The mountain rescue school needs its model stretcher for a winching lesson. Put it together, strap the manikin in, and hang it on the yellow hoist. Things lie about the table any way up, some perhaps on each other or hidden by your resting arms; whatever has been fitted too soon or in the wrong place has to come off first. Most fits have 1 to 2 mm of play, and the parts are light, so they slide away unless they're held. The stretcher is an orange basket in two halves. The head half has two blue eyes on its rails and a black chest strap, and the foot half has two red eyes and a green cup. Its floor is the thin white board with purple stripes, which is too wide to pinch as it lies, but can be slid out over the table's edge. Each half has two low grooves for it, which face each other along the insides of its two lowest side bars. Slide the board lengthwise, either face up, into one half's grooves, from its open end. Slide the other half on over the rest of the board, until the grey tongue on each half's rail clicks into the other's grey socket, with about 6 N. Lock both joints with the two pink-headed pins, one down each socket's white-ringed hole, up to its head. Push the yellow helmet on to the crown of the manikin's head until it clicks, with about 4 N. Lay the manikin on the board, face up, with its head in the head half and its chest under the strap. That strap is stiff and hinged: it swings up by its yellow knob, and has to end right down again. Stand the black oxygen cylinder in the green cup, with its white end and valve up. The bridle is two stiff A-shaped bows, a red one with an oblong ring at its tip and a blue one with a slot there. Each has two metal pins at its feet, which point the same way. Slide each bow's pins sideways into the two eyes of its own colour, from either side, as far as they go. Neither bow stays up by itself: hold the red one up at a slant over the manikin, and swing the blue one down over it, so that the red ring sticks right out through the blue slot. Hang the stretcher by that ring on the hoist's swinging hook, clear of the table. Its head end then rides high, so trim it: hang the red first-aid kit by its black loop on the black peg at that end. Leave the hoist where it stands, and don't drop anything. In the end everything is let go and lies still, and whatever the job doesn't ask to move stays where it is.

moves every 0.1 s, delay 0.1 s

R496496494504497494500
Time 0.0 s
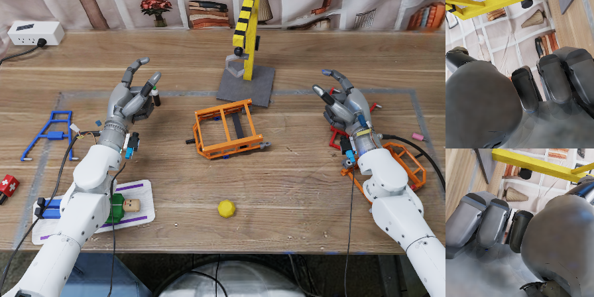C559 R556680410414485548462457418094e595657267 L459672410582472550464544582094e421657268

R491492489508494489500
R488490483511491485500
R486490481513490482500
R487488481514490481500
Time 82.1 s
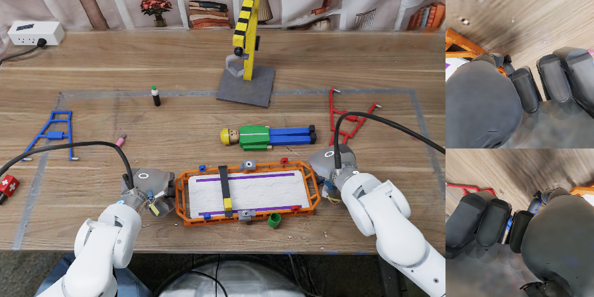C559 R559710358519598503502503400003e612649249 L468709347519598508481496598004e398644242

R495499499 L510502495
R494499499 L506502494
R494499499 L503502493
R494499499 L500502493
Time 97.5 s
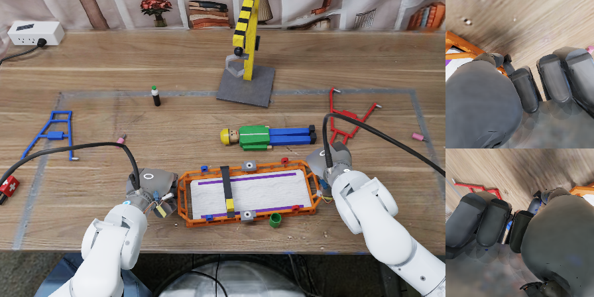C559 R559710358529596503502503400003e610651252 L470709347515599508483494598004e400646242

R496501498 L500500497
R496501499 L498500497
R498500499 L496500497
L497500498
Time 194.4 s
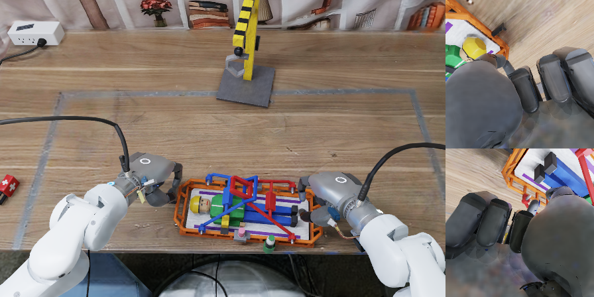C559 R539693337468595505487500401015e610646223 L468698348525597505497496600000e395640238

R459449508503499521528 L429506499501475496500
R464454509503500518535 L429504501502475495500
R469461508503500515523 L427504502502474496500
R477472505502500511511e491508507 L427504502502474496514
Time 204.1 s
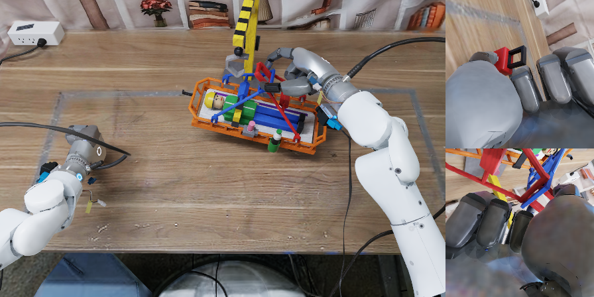C559 R522659397424563519475499403034e589660269 L407707382433550555561494579020e389630255

L500507501
L500506502e505509498
L500507501e505509498
L500507500
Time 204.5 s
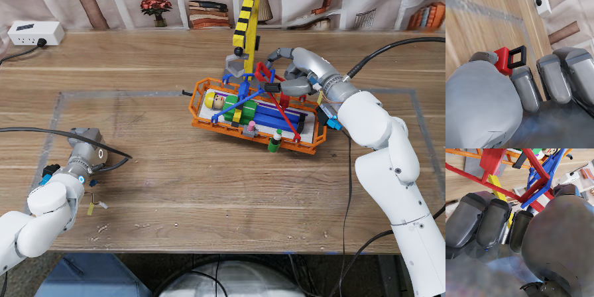C559 R522659397424563519475499403034e589660269 L407710382433549555561494579020e390633255

L500504500
hold
hold
hold
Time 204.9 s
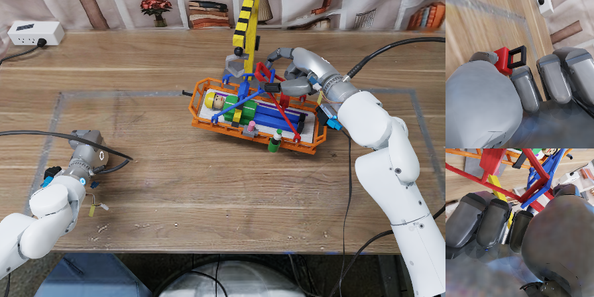C559 R522659397424563519475499403034e589660269 L407712382433550555560494579020e391634254

hold
L500499501501500500521
L500499500500500500521
L500501499500500500516
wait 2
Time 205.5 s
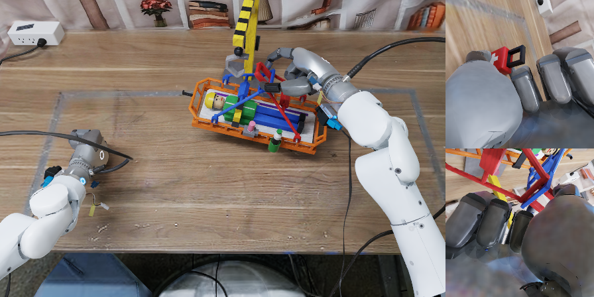C559 R522659397424563519475499403034e589660269 L407712383433549555560494579035e391634254

hold
hold
R495500501 L507489493
R490500502 L515478487
R491500501 L514481490
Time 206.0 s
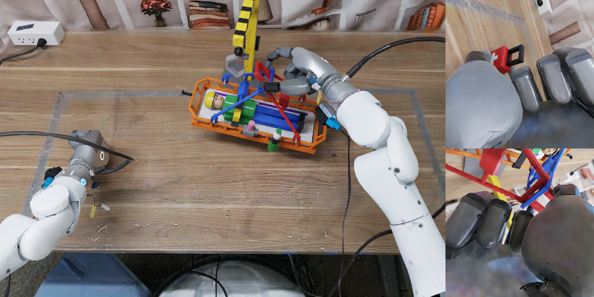C559 R521659397424563519475500403034e588660270 L409709381432549555560494580035e390633254

R492500501 L508478494
R492501502 L504471494
R491500502500501501490 L504468498
R490501502 L502468500500499499500
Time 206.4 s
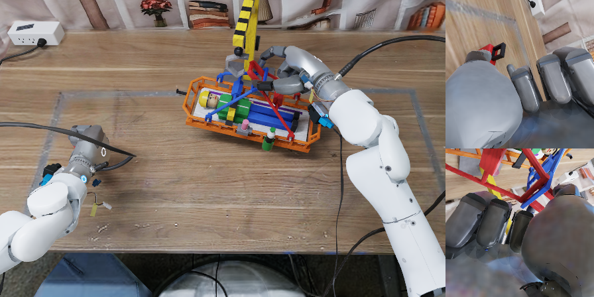C559 R517658398424562520475500403034e587660271 L412700378433550555560493580035e386626252

R489501502 L499466500500498497500e494486494
R492501501 L498470503e497494492
R493503501 L498485501501495493500
R495506502 L500496498500490487500
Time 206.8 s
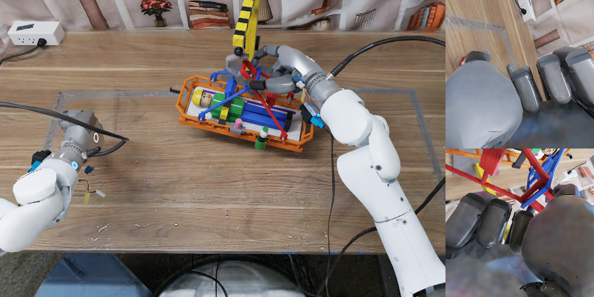C559 R514659398424562520474499403034e585660272 L411688379433552553557491581035e385622251

R494508501 L499494501502488485500
R494508500 L500494502502488485500e509521490
R494508500 L500496501501488484500e510523491
R495509500 L500496500502488484500
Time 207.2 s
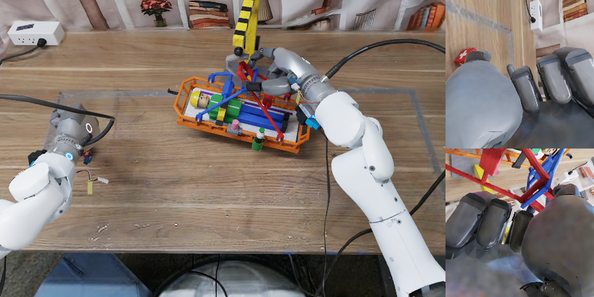C559 R512661399424562520474499403034e583661272 L411687379437564544541480589035e387627248

R496509500 L499495501502488484500
R497509500 L500497501501488484500
R497509499 L499497502502488484500
R497509499 L499496503502488484500
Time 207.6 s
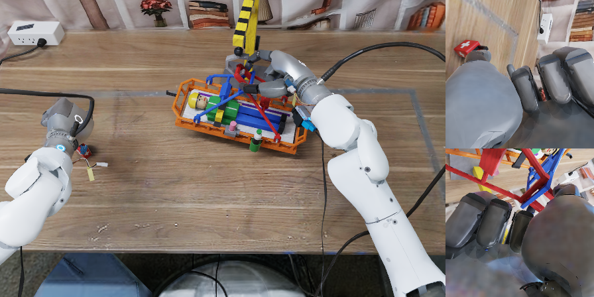C559 R511663400424562520474500403034e583661272 L410686379446577535519471594035e390634246

R497506499 L498498502502488485505
R498504499 L498498502502487485505
R499503498 L499500502502487484508
R500503499 L499499502502488484506
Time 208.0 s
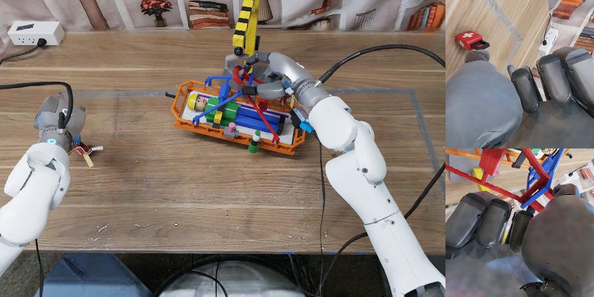C559 R510665400424562520474500403034e582661272 L410686379458586529496467594040e395640245

R500503499 L498500502501488484508
R500503499 L497500502501488484506
R500502499 L498501503502488484508
R500502499 L498501503502487485506
